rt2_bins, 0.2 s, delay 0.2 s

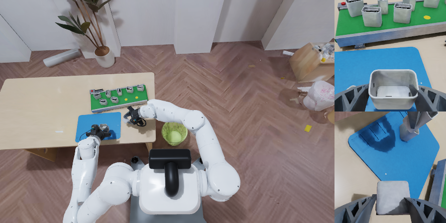R 443 280 94, 1 73 -68, 58 55 60, 37. L 375 427 103, 77 -2 -64, -1 -100 2, 46. Camera -83 3 1227, 46 1 -89, 0 -100 -1

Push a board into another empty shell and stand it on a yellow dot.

0 129 110 147 120 77 197 165 138 88 140 129 128 62 135
